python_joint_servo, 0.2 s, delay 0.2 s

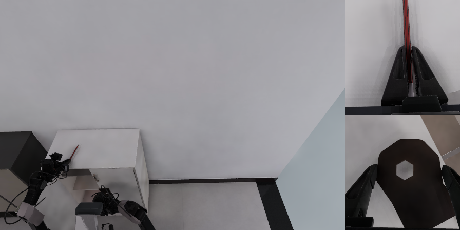R joints 64 110 -70 0 -35 -124, 290 26 237, 71 33 -62, -1 89 45, 77. L joints -17 94 -127 50 2 4, 406 231 501, 87 -23 -44, -25 -97 0, 6. Camera -334 -432 1701, 69 -1 -73, -1 -100 0
right.servo_j([1.118, 1.919, -1.217, 0.005, -0.608, -2.163])
right.gripper.move(0.077)
left.servo_j([-0.290, 1.648, -2.225, 0.879, 0.039, 0.073])
left.gripper.move(0.006)

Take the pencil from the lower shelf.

right.gripper.move(0.036)
left.servo_j([-0.285, 1.684, -2.274, 0.911, 0.041, 0.072])
left.gripper.move(0.000)
